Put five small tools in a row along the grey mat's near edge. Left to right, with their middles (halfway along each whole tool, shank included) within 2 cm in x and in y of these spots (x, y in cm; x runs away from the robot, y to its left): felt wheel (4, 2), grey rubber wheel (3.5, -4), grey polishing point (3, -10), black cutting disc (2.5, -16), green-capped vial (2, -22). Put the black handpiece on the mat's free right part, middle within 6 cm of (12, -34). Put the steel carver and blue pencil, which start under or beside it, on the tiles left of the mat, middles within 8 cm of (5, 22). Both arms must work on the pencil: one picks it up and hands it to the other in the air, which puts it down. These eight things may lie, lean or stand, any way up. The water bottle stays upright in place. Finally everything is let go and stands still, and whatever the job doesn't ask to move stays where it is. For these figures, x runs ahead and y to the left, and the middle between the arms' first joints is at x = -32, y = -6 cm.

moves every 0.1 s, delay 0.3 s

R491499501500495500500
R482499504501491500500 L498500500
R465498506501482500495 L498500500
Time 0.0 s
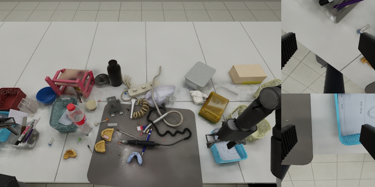C556 R579667301500600494600500496074e602633250 L368654303498600491576508565074e389629260

R451498508501475501495
R441498510502470501492e478489520
R437499510502468500495e475486521
R436500511502467500489
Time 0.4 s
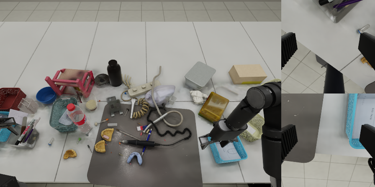C556 R570667301502600494599499515072e598632252 L368654303498600491576508565074e389629260

R435501510501467501491
R434502510501467501493
R434503510501468501500
R435505509501468501500
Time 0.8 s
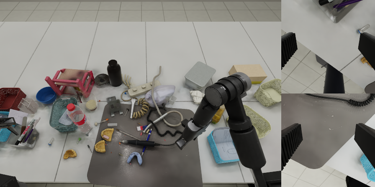C556 R545668305503600497580500559061e588627260 L368654303498600491576508565074e389629260

R435506509501468501500
R444506508501472501500
R449505507501476501500
R466503504501484501500
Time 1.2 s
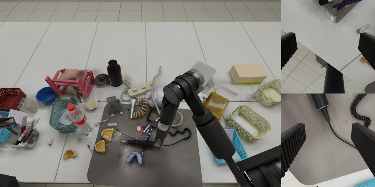C556 R519671310502600498543500590057e573622266 L368654303498600491576508565074e389629260

R478501502501491501500
R490501501500496500500
R496500501
R498499501
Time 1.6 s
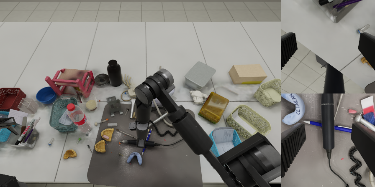C556 R502674312501600500515500599057e562618269 L368654303498600491576508565074e389629260

R498499500
R498499501
R499499501
hold
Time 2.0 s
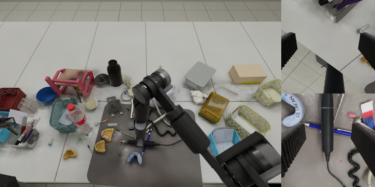C556 R501674312501600499513500599057e561617269 L368654303498600491576508565074e389629260

hold
R499507500501500500493
R499515500501500500493
R499523499500500500486
R499527499499500500491
R500526498499500500494
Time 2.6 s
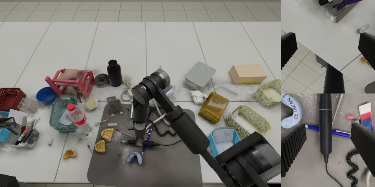C556 R500675313501600501512499599053e561618269 L368654303498600491576508565074e389629260

R501523498
R501517499
R500512499
R500507499
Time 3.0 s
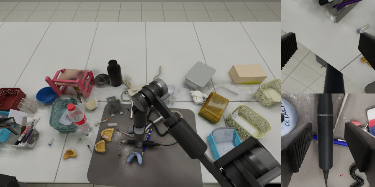C556 R500685313500600501512499599041e561621267 L368654303498600491576508565074e389629260

R500505499
R500503500500500500474
R501501500500500500474
R500500500500500500483
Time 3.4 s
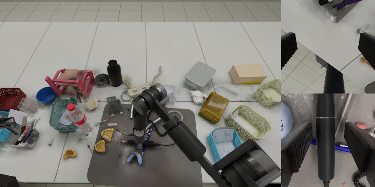C556 R500689313500600500512500599041e561623265 L368654303498600491576508565074e389629260

R500500500500500500492
R500500500500500500492
R500500500500500500492
R500496499
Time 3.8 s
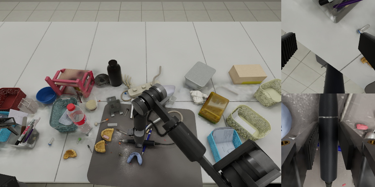C556 R500690313500600500512500599024e561623265 L368654303498600491576508565074e389629260

R500492500
R500483501
R500475501
R500476501
R499480502
R499489501
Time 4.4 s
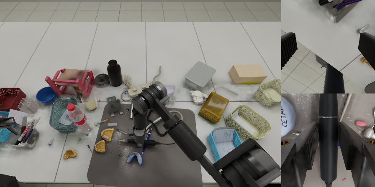C556 R500686312501600500512500599024e561622266 L368654303498600491576508565074e389629260

R500496501
hold
hold
hold
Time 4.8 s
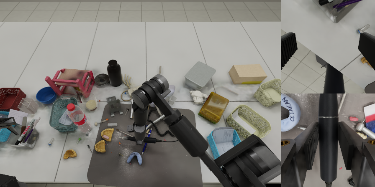C556 R500680313501600500512499599024e561619268 L368654303498600491576508565074e389629260

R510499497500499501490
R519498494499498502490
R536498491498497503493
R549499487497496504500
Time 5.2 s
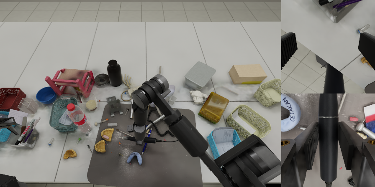C556 R500679312500600500512499599023e563620268 L368654303498600491576508565074e389629260

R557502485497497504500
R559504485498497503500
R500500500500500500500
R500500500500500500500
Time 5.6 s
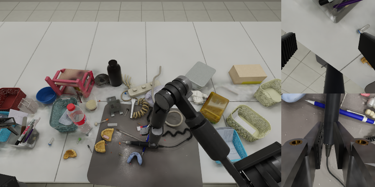C556 R515677307495600497506503600013e575623265 L368654303498600491576508565074e389629260

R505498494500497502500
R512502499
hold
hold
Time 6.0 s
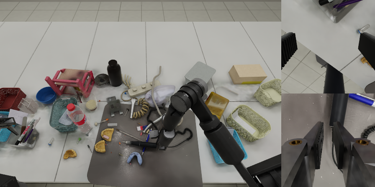C556 R522677305492600496503504600013e583625263 L368654303498600491576508565074e389629260

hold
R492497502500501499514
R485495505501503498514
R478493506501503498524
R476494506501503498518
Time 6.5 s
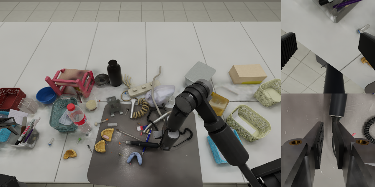C556 R523678305493600496504504600015e585625262 L368654303498600491576508565074e389629260

R471494508502504497528
R466495509502505496520
R469495507501504497513
R475497505501503498500
